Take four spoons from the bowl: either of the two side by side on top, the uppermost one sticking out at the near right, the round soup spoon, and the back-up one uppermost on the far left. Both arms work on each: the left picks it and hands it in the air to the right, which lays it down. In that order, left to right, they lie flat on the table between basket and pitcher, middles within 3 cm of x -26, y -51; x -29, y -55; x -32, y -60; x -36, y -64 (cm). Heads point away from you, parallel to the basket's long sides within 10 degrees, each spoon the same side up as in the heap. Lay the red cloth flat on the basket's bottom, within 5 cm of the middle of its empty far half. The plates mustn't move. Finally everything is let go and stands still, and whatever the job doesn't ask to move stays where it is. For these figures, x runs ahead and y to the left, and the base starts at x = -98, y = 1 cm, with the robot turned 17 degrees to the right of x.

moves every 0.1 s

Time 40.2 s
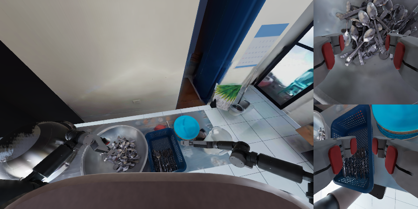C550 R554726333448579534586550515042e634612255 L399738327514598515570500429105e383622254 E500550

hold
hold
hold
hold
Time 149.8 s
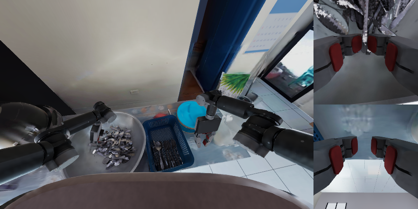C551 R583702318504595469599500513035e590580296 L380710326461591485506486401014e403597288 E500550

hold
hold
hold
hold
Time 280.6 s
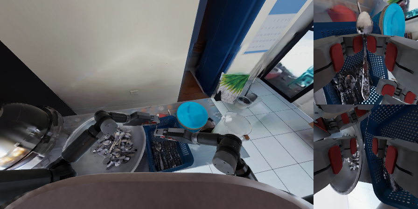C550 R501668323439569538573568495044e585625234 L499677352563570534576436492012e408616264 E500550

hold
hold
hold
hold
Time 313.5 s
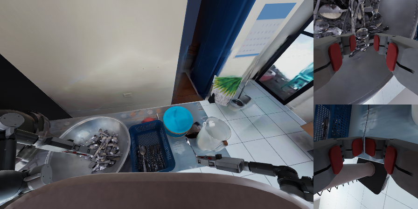C550 R570709298434570528575560528006e662586246 L385695303546589503589455492049e373615253 E500550

R507510500501499500500 L487506497498499494505
R507510499 L488506496498499494500
R505507500e498506495 L491503497499499497500
R504507500e498507492 L494504498499500498505
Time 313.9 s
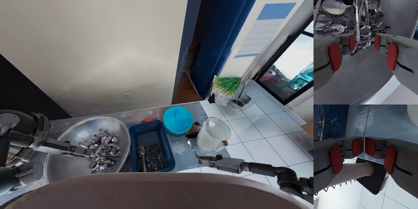C550 R573713298434570528575559529006e660589247 L380698302553585502585448494050e366610256 E500550

R505509499 L495506498499500497500
R505508500 L495505498499500497500
R504507500500499499500 L495505498499500497505
R504506501 L496505498499499497500
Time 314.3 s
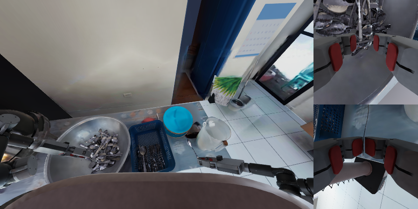C550 R575717297434570527575559530006e659591246 L378701301556583501582444495047e362605259 E500550

R503505500e497506493 L496504498
R503505500e497507491 L496503498499500498507
R502504498 L498502499e494489509
R501503500 L499502500499500499487
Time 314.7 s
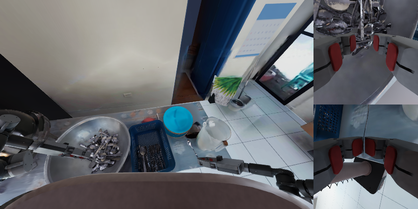C550 R576719298434570527575559530006e658593245 L377702300558581500581442496048e359601262 E500550

R501504500 L501503500500500499490
R502504500 L501503500500500500511e500499501
R502503500 L501503499
R501502500e498504494 L501503499500500499505
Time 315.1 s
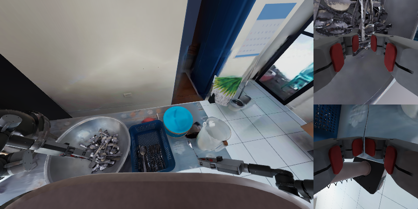C550 R577721297434570527575559530006e658594245 L378703301559581500581441496035e359600263 E500550

R501502500e497505493 L501503499
R502503499 L500501500
R501502500 L501501500
R501502500 L501502500499500500509
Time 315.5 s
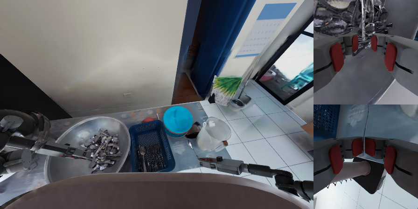C550 R577722297434570527575559530006e657596243 L378705300560580500580441496036e358598265 E500550

R501502500 L501502500
R501502500
L500501500500500499508
R501501500 L501502500
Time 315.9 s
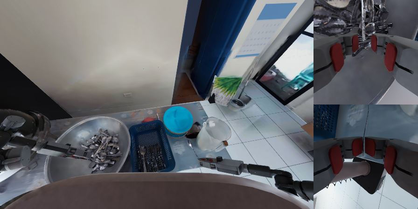C550 R578723297434570527575559530006e656596243 L379706300560580500580440496032e358596267 E500550

R501502500e497504494 L500501500e499497502
R501502500e497505493 L500501500500500500507e500499500
R501502500 L500502499500500500505
L501502500
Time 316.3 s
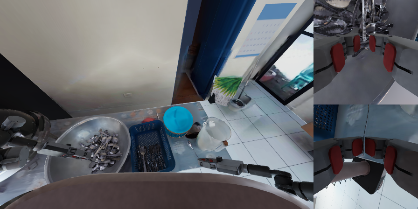C550 R578724297434570527575559530006e655598242 L379707300560580500580440496031e357594268 E500550

R500501500 L500501499499500499506
L500500499499500499506
hold
hold
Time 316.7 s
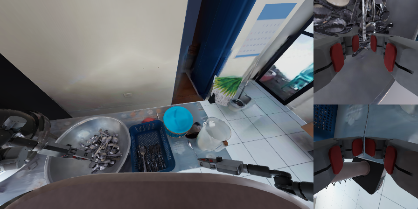C550 R578724297434570528575559530006e655598242 L379707300560580500580440497036e356593269 E500550

L499499500500500500505
hold
hold
L500500500500500500509
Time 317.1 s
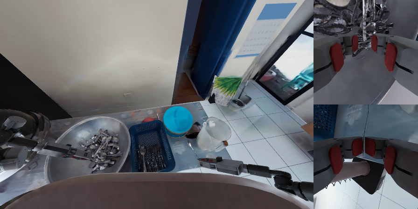C550 R578724297434570527575559530006e655598242 L379707300560580500580440497036e356593269 E500550

hold
hold
L500499500500500500510
hold
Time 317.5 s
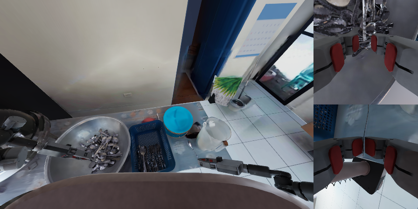C550 R578724297434570527575559530006e655598242 L379707300560580500580440497035e356593269 E500550

hold
L500500501500500500507
hold
hold
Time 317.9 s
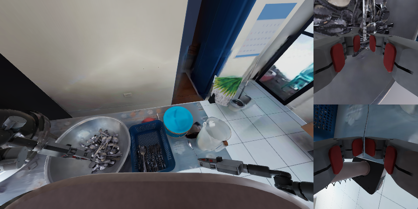C550 R578724297434570527575559530006e655598242 L379707300560580500580440497031e356593269 E500550

L500499500500500499506
L500499500500500500506
Le503502500
L500500500500500500506
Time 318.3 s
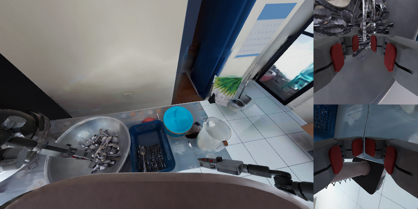C550 R578724297434570527575559530006e655598242 L379707300560580500580440496035e356593269 E500550

L500499500500500499506
L500499500
Le504503500
L500500500500500500507e505503500
